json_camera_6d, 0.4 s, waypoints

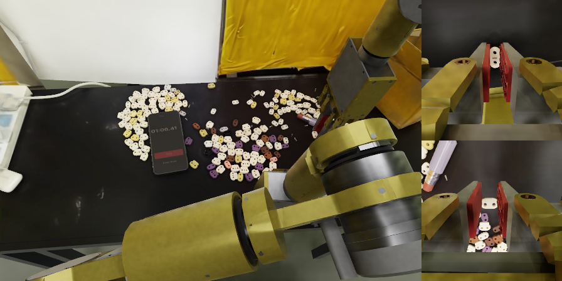R 229 -20 581, -2 51 86, 6 86 -51, 14. L 115 138 550, 0 39 92, 100 5 -2, 9. Camera 559, 2 -51 -86
{"right": {"position": [0.229, -0.020, 0.581], "rotation": [0.998, -0.043, 0.053, 0.065, 0.858, -0.509], "gripper": 0.014}, "left": {"position": [0.115, 0.138, 0.550], "rotation": [0.059, -0.921, 0.385, 0.998, 0.054, -0.023], "gripper": 0.009}}

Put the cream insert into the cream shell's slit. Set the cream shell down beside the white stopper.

{"right": {"position": [0.230, -0.020, 0.580], "rotation": [0.998, -0.038, 0.057, 0.062, 0.857, -0.511], "gripper": 0.012}, "left": {"position": [0.116, 0.138, 0.551], "rotation": [0.060, -0.921, 0.386, 0.998, 0.056, -0.021], "gripper": 0.022}}
